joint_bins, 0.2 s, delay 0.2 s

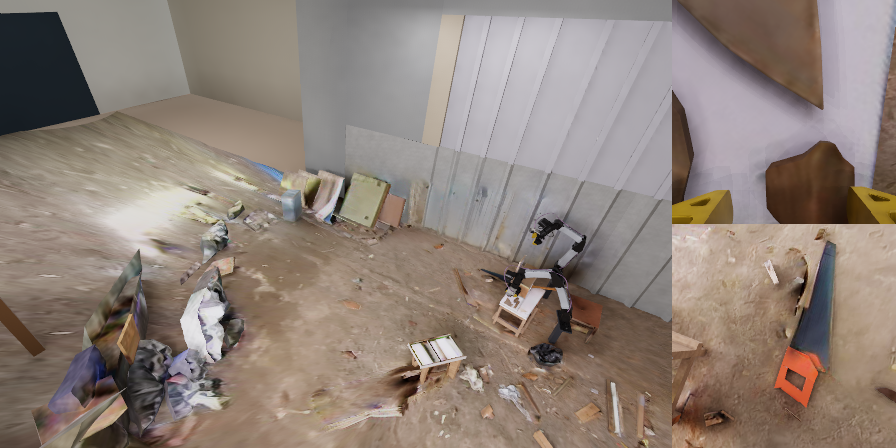R joints -13 78 98 -84 -6 -11, 275 -314 305, 46 -1 -89, -2 -100 0, 94. L joints -16 121 92 -60 -2 -85, 388 160 37, 2 4 -100, 93 -36 1, 45. Camera 1019 2453 2089, 32 -75 -58, -92 -39 0

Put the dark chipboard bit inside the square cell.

128 128 128 128 128 128 255 137 118 132 119 126 141 147
